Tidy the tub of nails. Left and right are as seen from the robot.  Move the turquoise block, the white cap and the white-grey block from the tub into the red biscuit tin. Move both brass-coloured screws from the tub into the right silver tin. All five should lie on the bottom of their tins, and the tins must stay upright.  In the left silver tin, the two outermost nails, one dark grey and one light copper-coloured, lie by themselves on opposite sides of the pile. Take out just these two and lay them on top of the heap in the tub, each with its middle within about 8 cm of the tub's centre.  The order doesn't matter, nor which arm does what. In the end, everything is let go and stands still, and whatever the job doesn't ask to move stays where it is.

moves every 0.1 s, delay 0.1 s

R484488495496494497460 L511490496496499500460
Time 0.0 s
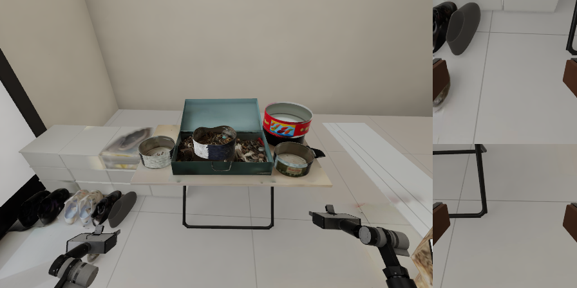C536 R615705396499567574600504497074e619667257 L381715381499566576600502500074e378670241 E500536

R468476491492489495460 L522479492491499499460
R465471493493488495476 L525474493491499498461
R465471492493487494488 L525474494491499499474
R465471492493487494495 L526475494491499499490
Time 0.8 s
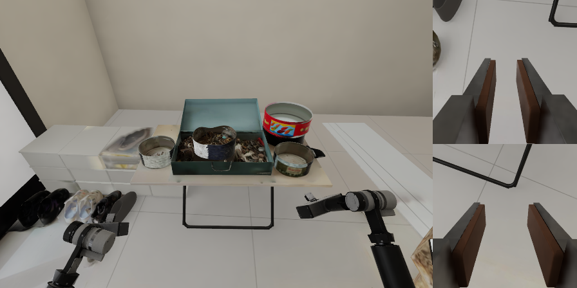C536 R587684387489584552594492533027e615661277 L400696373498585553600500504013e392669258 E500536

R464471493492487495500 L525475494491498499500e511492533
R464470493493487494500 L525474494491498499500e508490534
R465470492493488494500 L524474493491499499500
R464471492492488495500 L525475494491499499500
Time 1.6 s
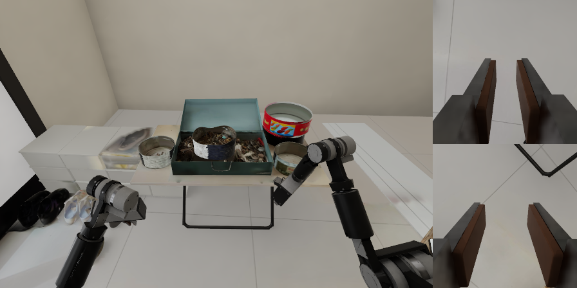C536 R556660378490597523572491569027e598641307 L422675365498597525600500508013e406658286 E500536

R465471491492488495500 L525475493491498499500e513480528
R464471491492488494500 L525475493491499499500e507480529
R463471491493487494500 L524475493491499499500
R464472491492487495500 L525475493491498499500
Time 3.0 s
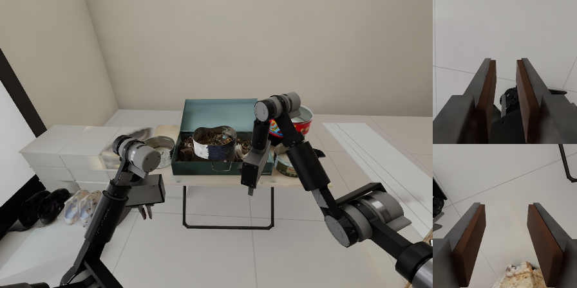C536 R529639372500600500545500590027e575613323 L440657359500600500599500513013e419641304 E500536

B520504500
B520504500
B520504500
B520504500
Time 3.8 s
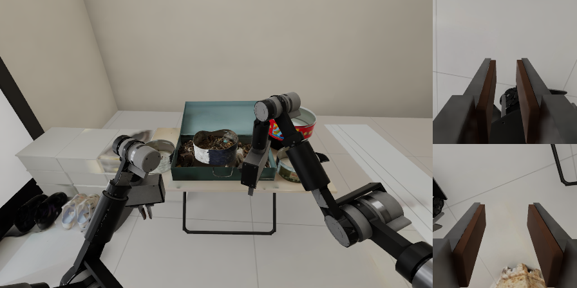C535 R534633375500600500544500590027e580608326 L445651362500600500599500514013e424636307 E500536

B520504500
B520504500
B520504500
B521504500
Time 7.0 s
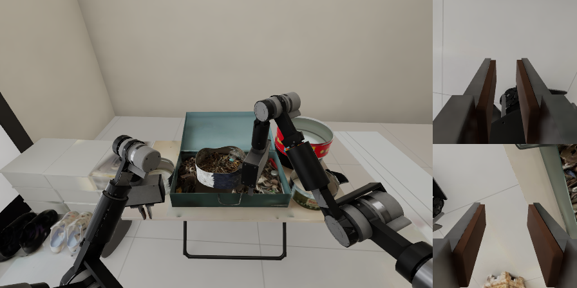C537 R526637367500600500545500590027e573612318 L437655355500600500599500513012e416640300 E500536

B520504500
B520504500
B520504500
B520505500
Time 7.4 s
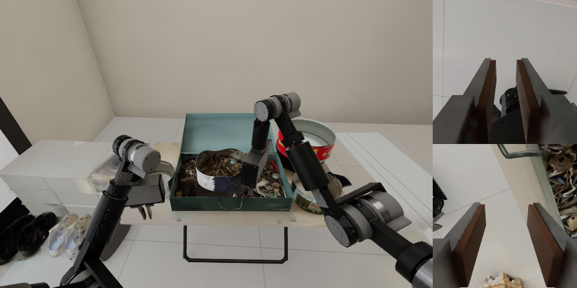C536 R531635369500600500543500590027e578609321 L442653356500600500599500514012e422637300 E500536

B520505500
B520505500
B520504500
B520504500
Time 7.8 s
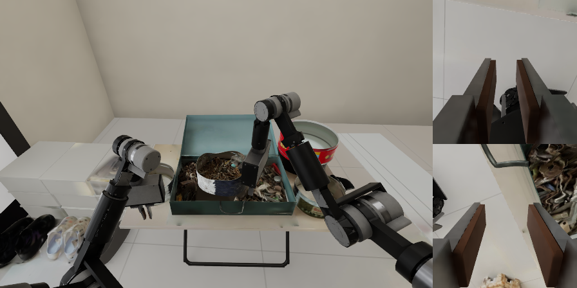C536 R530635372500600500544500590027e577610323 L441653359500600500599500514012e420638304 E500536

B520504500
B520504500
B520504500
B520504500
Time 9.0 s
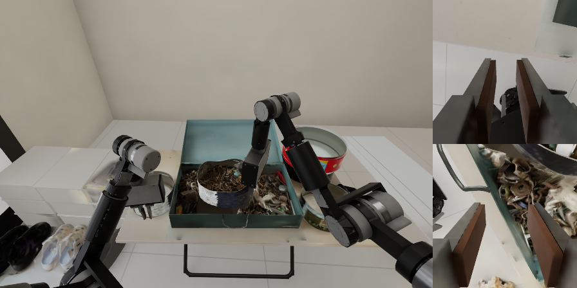C536 R531640370500600500544500590027e578615321 L443658357500600500599500514012e422643302 E500536

B520504500
B520504500
B520504500
B520504500
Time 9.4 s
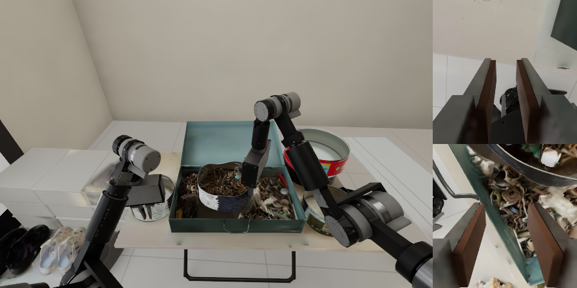C536 R530636370500600500545500589027e576611321 L441654357500600500599500513012e419639302 E500536

B520504500
B521504500
B521504500
B521505500
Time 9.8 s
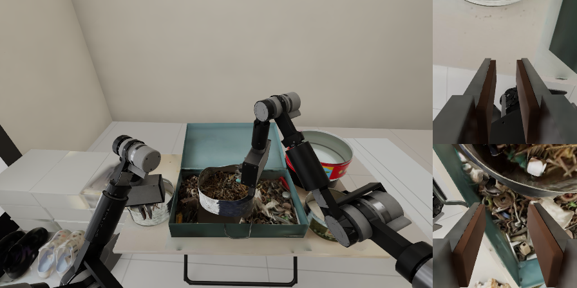C536 R530633369500600500544500590027e577607320 L442651356500600500599500514012e421635301 E500536

B520505500
B520505500
B520504500
B520504500
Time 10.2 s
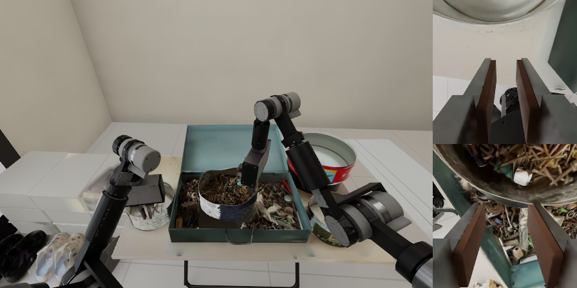C535 R528634372500600500545500589027e574609323 L439652359500600500599500513012e418637304 E500536

B520504500
B520504500
B520504500
B520504500
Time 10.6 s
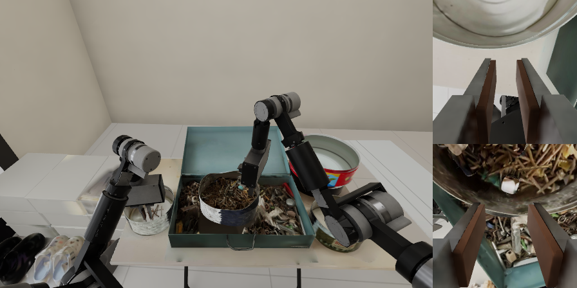C536 R528636374500600500544500590027e574611325 L439654361500600500599500513012e418639306 E500536

B520504500
B521504500
B521504500
B521504500
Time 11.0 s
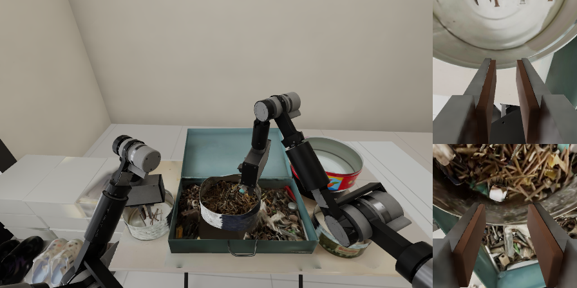C537 R529638366500600500545500589027e575612316 L440656353500600500599500513012e418640299 E500536

B520504500
B520504500
B520504500
B520504500
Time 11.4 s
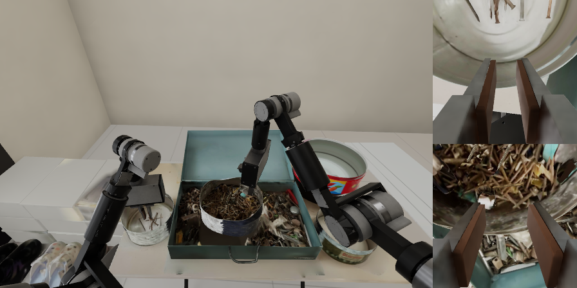C536 R526640370500600500545500590027e573615321 L438658358500600500599500513012e416643303 E500536

B520504500
B520504500
B520504500
B520504500
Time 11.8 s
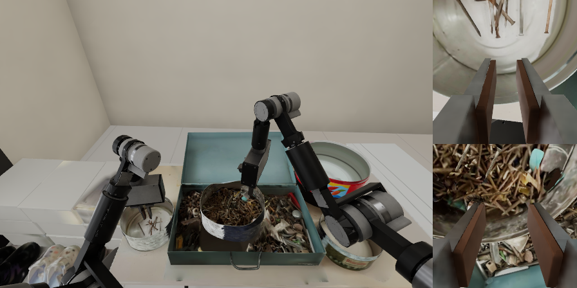C536 R530635370500600500544500590027e576610322 L441653357500600500599500514012e420637303 E500536

B520504500
B520504500
B520504500
B516504500
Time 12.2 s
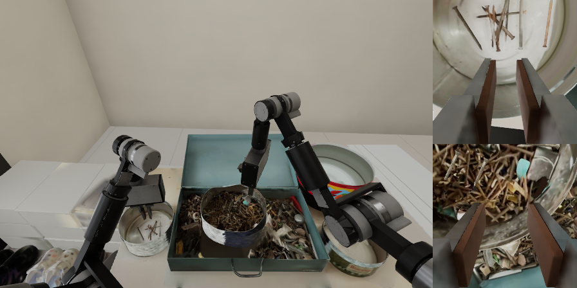C536 R530637371500600500544500590027e577612323 L442655358500600500599500514012e421639303 E500536

B511503500
B506502500
hold
hold
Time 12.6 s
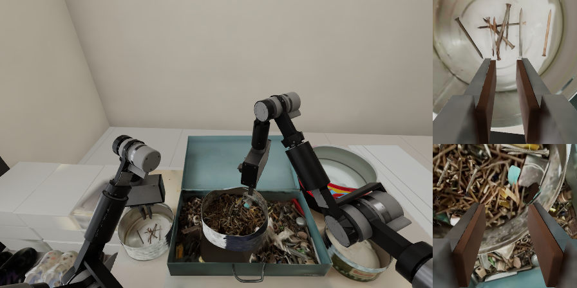C537 R531638367500600500544500590027e578614318 L443656354500600500599500514012e422641299 E500536

hold
R498520503500498500500e499510494
R496557509500496500500e498527483
R496563507500495500500e497529481
R499531500e499515490
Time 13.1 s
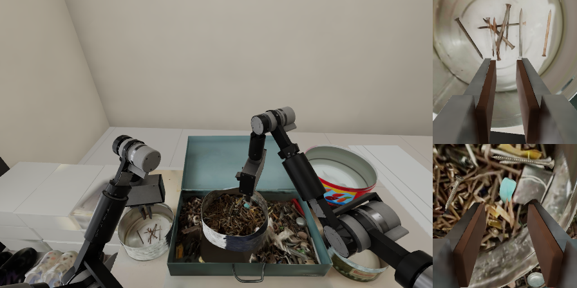C537 R530653370500600501540499592027e577619315 L443656354500600500599500514012e422641299 E500536

R500506498
hold
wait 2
R500501501
R500502501
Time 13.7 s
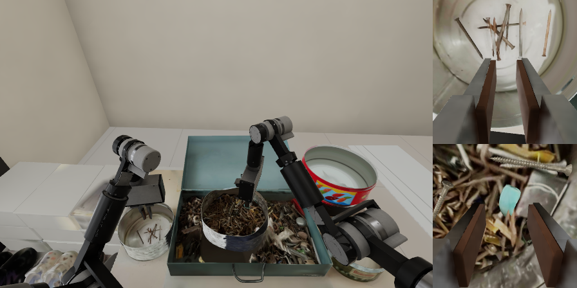C537 R530658370500600500539500592027e577622312 L443656354500600500599500514012e422641299 E500536

R499502501499501500500
R499503501
hold
R500502500
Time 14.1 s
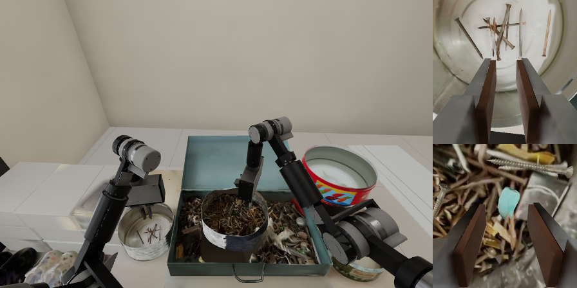C537 R530658370500600499539500592027e577622312 L443656354500600500599500514012e422641299 E500536

R500503500
hold
hold
R500502501
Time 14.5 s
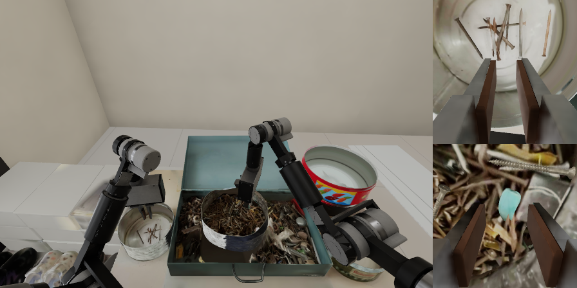C537 R530659370500600499539501592027e577622312 L443656354500600500599500514012e422641299 E500536

R500502501
R500502500
R500502500
R500502500
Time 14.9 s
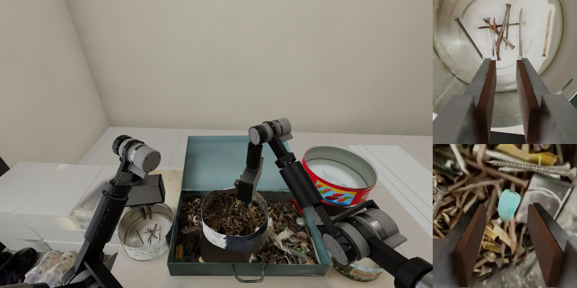C537 R530660370500600499540501592027e577622312 L443656354500600500599500514012e422641299 E500536

R500502500
R500502500
R500502500
R500503501
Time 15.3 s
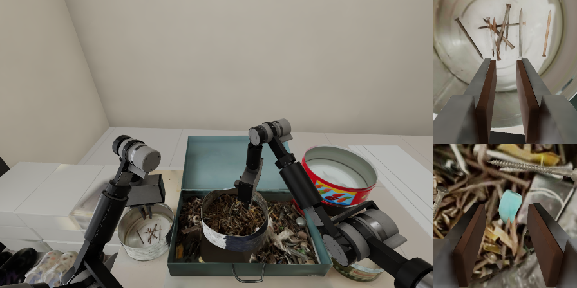C537 R529660370500600499540501592027e577623312 L442656354500600500599500514012e422641299 E500536

R500502501
R500502500
R500502500
R500502500
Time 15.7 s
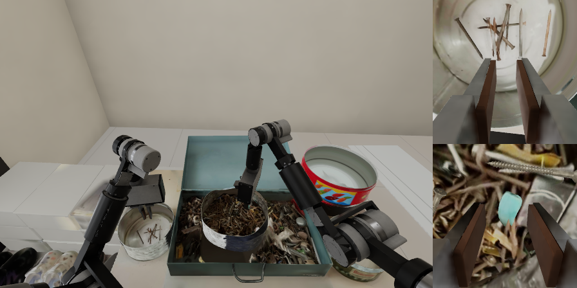C537 R529661370500600499540501592027e577623312 L443656354500600500599500514012e422641299 E500536

hold
R500502500
R500502500
R500502500
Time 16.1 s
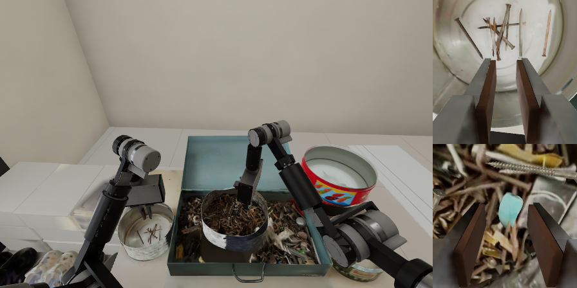C537 R529661370500600499540501592027e577623312 L442656354500600500599500514012e422641299 E500536

hold
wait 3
R501501501501501499500
R502502502
hold
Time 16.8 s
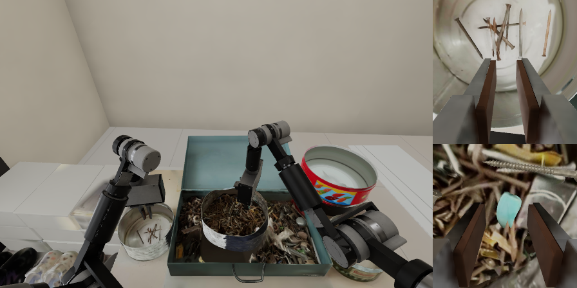C537 R530662370501600500540500592027e577624311 L442656354500600500599500514012e422641299 E500536

R500502500
R500502500
hold
R500502500
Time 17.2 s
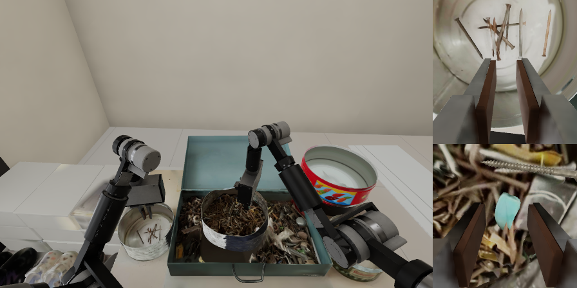C537 R530662370501600500540500592027e577624311 L442656354500600500599500514012e422641299 E500536

R500502500
R500502500
R500502500
hold
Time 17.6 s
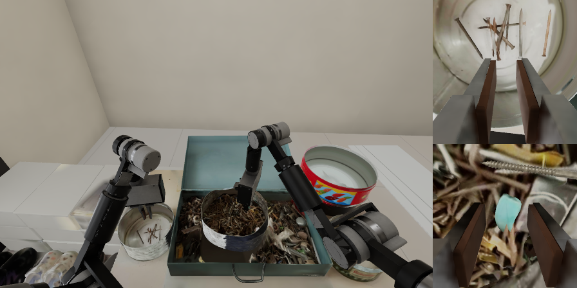C537 R530663370501600500540500592027e577624311 L442656354500600500599500514012e422641299 E500536

R500500500
hold
R500499500
R501499500
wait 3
R499500501
hold
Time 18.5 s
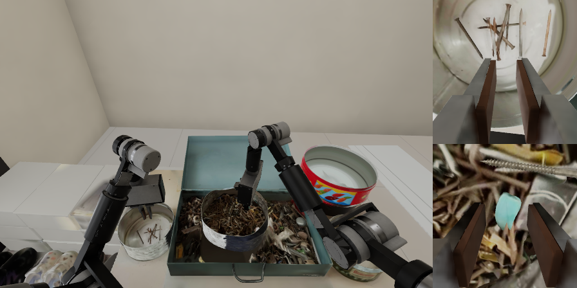C537 R530663370501600500540500591027e577624311 L442656354500600500599500514012e422641299 E500536

R500500500500500501473
R500500500500500501473
R500500500500500500489
R500500500500500500489
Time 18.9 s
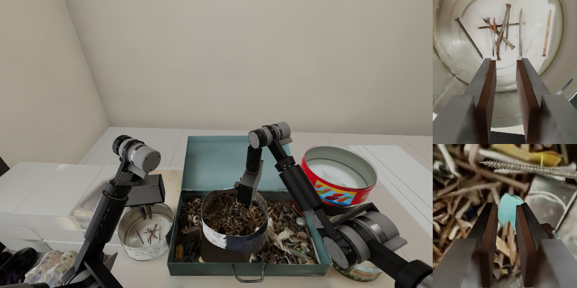C537 R530663370500600500540500591011e577624311 L442656354500600500599500514012e422641299 E500536

R500500500500500500489
R500495500
R500489500
R500477500
R499467500
R500460502
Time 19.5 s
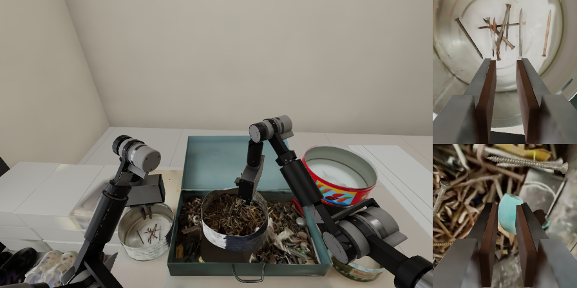C537 R530655370501600500540500592011e577620313 L442656354500600500599500514012e422641299 E500536

R502455502
R512458506501504501490
R521463510503507501490
R529468513504509501490
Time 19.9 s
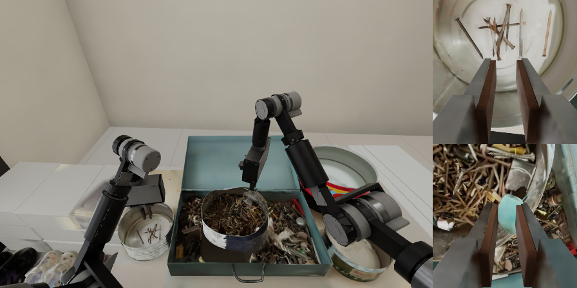C537 R534637372500600501544499590011e577612318 L442656354500600500599500514012e422641299 E500536

R533471514504511501490
R533473514503511502490
R532474513503511502490
R517486507502506501490
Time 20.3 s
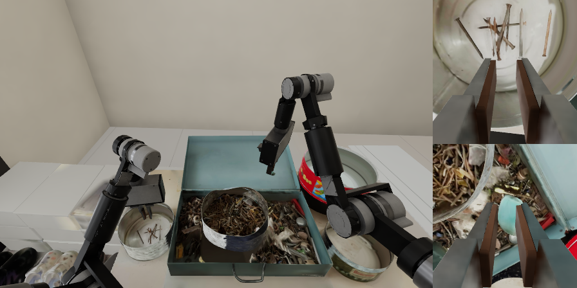C537 R549624378499600507558495581011e578608320 L442656354500600500599500514012e422641299 E500536

R501497501
hold
hold
hold
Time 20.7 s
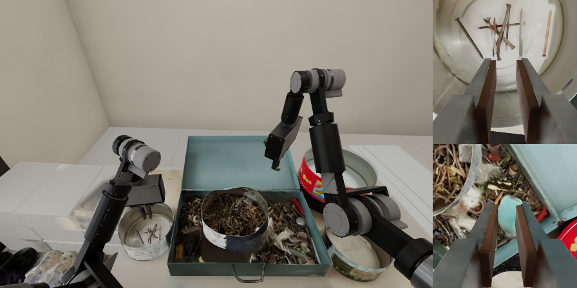C537 R551622379499600508561495579011e577607320 L442656354500600500599500514012e421641299 E500536

hold
R517504512501505501490e510503503
R564514540504515503490e537508509
R619523562507525504490e565512513
R653525561509531503490e579512510
R650520542509529501490e574510503
